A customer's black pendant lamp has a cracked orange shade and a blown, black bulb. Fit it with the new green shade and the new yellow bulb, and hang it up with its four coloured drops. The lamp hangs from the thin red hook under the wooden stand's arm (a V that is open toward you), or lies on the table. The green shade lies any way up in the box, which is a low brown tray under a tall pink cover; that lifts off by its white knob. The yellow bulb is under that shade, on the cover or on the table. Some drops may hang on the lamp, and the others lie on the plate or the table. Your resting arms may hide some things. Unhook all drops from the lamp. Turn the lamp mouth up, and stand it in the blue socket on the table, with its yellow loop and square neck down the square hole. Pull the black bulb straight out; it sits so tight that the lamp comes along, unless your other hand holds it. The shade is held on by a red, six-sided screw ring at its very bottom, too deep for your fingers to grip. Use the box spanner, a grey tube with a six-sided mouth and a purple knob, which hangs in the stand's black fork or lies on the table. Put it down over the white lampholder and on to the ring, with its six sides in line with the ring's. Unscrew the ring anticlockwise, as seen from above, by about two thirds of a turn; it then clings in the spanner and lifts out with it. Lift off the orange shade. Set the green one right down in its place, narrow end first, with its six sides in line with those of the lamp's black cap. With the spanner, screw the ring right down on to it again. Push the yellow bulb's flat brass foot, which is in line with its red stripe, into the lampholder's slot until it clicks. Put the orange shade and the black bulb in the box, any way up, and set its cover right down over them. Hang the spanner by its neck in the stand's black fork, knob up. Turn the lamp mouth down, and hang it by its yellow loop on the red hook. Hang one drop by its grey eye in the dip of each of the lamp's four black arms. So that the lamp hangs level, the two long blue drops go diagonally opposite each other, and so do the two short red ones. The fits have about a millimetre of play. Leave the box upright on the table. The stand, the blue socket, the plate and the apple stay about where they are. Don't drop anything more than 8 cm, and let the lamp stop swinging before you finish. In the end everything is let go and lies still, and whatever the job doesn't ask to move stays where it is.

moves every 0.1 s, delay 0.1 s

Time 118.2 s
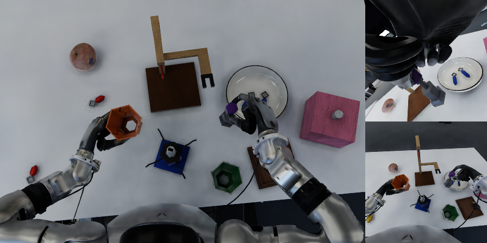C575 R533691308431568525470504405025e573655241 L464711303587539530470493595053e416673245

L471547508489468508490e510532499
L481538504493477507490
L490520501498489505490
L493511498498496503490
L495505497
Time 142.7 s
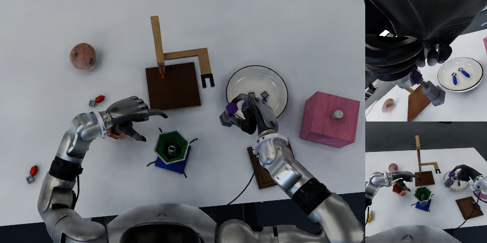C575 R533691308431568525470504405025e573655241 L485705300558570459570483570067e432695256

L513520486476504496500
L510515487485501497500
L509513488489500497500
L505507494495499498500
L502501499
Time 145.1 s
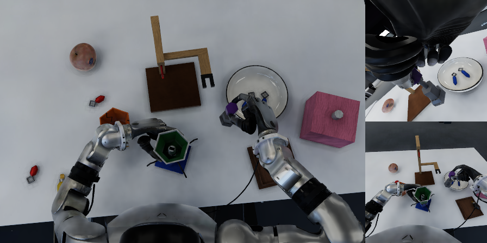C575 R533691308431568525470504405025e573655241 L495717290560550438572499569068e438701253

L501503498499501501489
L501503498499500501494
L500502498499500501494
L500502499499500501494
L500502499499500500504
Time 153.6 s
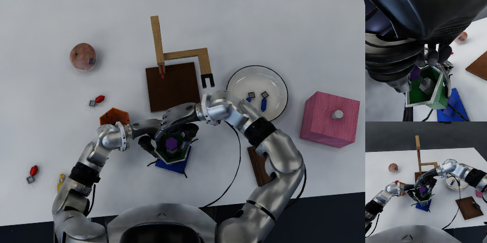C575 R497698287490572431599498484041e554672275 L495717290560549437572499569052e438701253

R505491506499477503500
R504493506501492504500
R504496504
R500496502
R498496501
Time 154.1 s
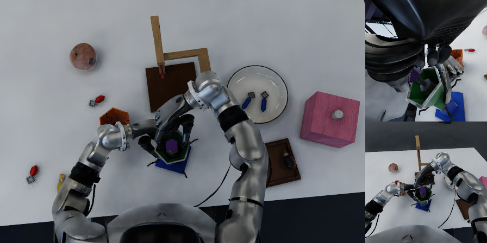C575 R499696289509570429599500512041e538676281 L495717290560549437572499569052e438701253

R498496500
R498497500
R499498500
hold
hold
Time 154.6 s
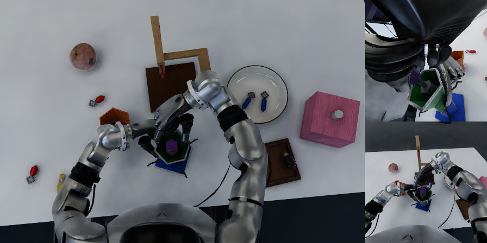C575 R498695289508571430599501513041e539676281 L495717290560549437572499569052e438701253

hold
hold
R499500498500510499500
R499499496499520499500
R500502495500515498472
R496503494500505499472
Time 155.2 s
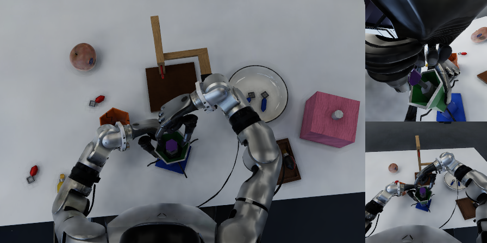C575 R499694289499571429600501500041e545674279 L495717290560549437572499569052e438701253

R496503497500500500489
R498503499500500500494
R498502499499500500494
R498502499499500500494
R499504500500508500504
R500506501501516500500
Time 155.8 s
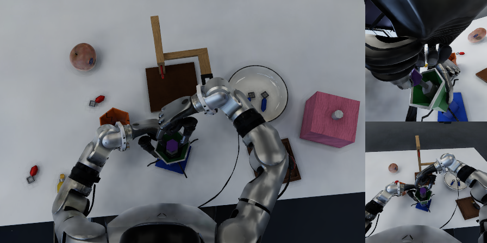C575 R498694288495571430600500494025e549673277 L495717290560549437573499569052e438701253

R499506500501523500500
R499506501500527500500
R499506500499529499500
R499506501499531499500
R499506501499533498500
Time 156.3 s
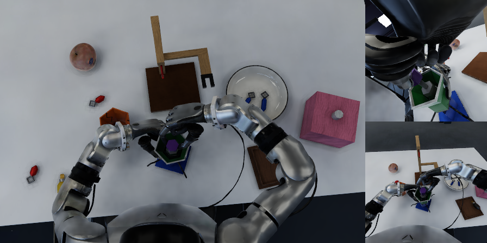C575 R499695288470571437591503459025e561669269 L495717290560549437573499569052e438701253

R500506501499533499500
R500506501499532499500
R500506501498531499500
R500505502498529500500
R500505503498526500500
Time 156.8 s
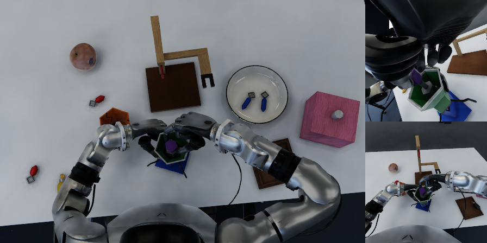C575 R498695288445571457563502423025e569664259 L495717290560549437573499569052e438701253

R501504503499517500500
R502504503499509499500
R502504502499503499525
R502504502499502499525
R502503501499501499512
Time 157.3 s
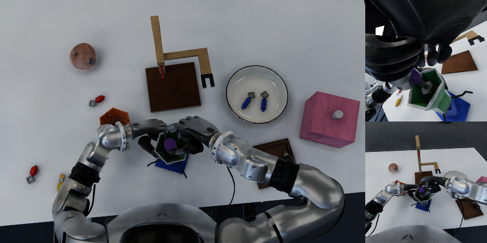C575 R497695288437570467548501412036e570663257 L495717290560549437573499569052e438701253

R502502501
R502501501
hold
R503501500501486498500
R505500499502472497500
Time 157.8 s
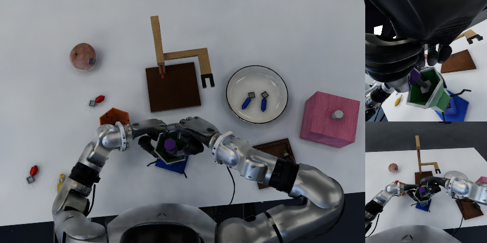C575 R498696288439571465550500413041e569664259 L495717290560549437572499569052e438701253

R503500502503459498500e489518521
R501500502503453499500e478524533
R500497505504451501500
R503496506504452501500
R503495505502456501500
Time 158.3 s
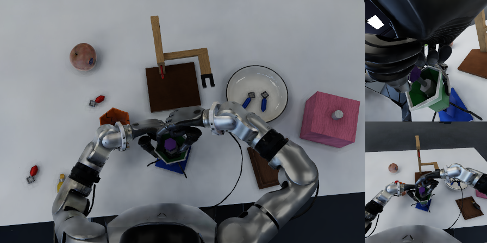C575 R497697288474571435592499461041e560672269 L495717290560549437572499569052e438701253

R504492504499462502500
R505492504500478502500
R504493504501492502500
R503494503
R499494501
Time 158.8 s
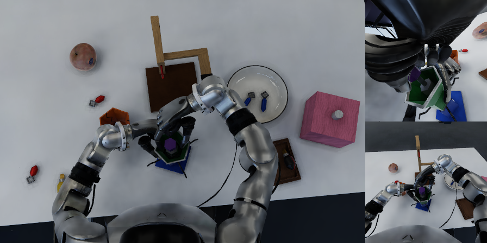C575 R498697288502570429600499502041e543676279 L495717290560549437572499569052e438701253

R498494501
R498495500
R499497500
R499498500
hold
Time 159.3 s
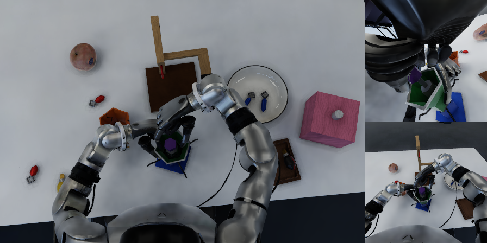C575 R498696289501571429600500502041e544676279 L495717290560549437572499569052e438701253

hold
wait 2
R499500500500505500500
R497500499500510500500
R498501499500508499471
R498503498500503499471
